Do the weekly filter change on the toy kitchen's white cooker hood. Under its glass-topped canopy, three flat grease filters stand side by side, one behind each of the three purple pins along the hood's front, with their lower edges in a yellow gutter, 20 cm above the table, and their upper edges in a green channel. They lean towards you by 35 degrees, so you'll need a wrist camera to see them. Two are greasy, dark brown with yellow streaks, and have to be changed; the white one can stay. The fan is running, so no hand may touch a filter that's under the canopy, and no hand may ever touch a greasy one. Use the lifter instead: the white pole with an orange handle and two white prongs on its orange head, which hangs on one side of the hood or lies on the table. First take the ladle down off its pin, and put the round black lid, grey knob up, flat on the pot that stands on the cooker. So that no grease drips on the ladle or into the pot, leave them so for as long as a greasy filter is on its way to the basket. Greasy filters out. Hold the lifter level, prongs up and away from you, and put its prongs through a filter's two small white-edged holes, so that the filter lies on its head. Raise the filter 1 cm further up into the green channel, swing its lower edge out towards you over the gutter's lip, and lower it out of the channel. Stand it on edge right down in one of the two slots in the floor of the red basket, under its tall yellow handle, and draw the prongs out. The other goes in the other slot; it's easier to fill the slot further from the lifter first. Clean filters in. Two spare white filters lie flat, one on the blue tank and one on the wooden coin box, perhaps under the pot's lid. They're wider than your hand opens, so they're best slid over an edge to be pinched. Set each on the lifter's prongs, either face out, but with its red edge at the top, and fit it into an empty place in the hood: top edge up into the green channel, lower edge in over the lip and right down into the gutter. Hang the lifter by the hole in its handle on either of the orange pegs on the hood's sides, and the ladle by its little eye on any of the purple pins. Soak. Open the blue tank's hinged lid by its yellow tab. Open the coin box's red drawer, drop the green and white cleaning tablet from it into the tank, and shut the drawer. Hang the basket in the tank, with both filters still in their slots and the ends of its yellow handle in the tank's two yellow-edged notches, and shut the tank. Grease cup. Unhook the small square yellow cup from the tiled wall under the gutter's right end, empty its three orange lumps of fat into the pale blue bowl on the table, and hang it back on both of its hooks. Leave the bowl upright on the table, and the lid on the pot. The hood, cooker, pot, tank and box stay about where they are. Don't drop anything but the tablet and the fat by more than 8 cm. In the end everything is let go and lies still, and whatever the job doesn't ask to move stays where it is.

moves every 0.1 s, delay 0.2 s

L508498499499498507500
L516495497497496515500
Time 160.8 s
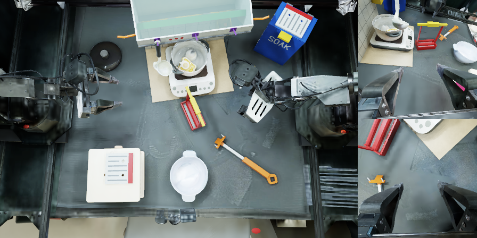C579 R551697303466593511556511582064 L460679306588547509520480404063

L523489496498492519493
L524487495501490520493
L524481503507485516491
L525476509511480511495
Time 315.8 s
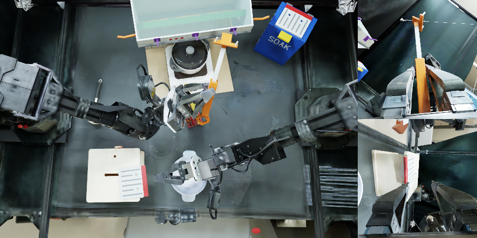C579 R485677246408526469476403492040 L521639299576445534487435426017

R500498499 L500498501
hold
L500498501
hold
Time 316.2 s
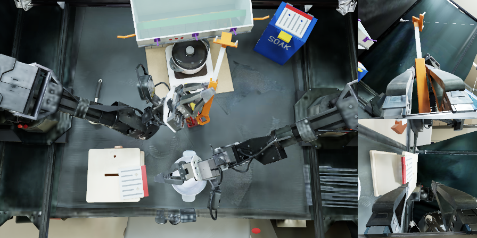C579 R485676246408525469476403492040 L521639299576445534487435426017

R495505499
R488510500500500501500 L500498501
R486519498
R485524499
R485521499 L500497500
R484516500500500499500 L500498501
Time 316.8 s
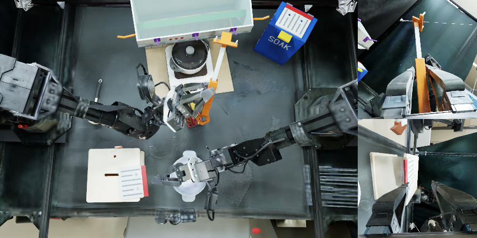C579 R483680245408524468478403492040 L521639299576445534487434426017

R482510501
R481507502
R480505503
R480504503
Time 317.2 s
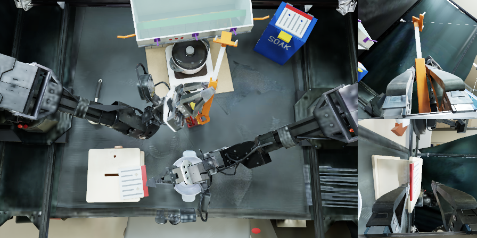C579 R478683243409524467477403492040 L521639299576445535487434426017

R486500504500501500488
R491494505500501501488
R495494505500501501479
R495494505500501501485
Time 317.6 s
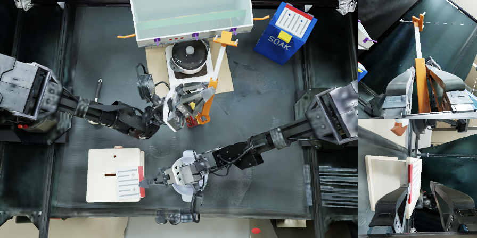C579 R474683243409524467477403492030 L521639299576445535486434426017

R495492505500501501478
R495491505500501501485
R495491506
R496492506
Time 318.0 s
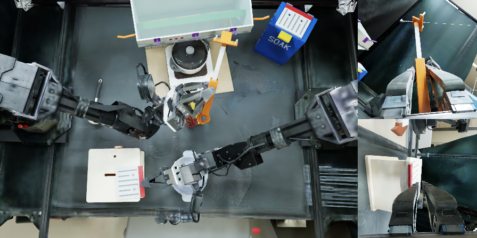C579 R474683242409525467477403492000 L521638299576445535486434426017

R501486504
R507480501500500500500
R509472500501499499500
R510470498
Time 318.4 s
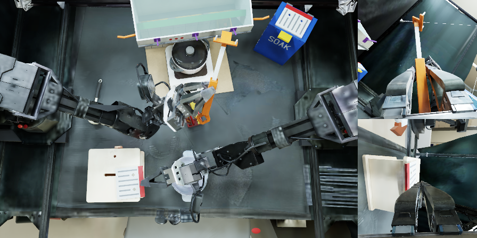C579 R475679243409524467478403493000 L521638299576445535486434426017

R504467501503497496500
R499464502504495494500
R496458512510499492500
R495453523516503492500
